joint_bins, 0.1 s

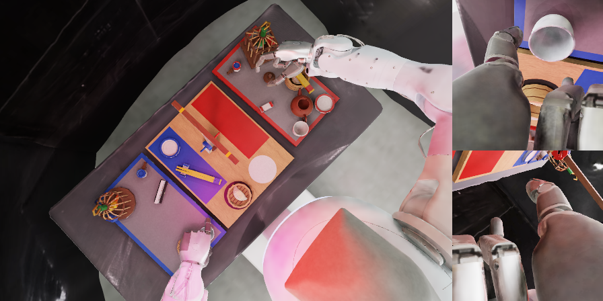R joints 93 -61 -32 72 -52 -5 30, 524 -273 151, 9 76 -64, -99 11 -1, 48, tips -52 -66 200, -49 -124 201, -25 -78 96, -5 -80 91, 13 -87 81. L joints 140 -49 -99 125 -109 -29 -9, 275 241 83, 0 0 -100, 82 -57 0, 72, tips -56 55 199, -57 141 199, -27 76 99, -5 79 94, 13 84 84. Camera 381 40 1010, 6 -6 -100, -69 -73 0

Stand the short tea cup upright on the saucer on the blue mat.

128 128 128 128 128 128 128 134 128 128 128 128 128 128 128 128 128 128 128 128 128 128 128 120 127 133 124 126 128 126 189 128 128 128 128 128 128 128 128 128 128 128 128 128 128 128
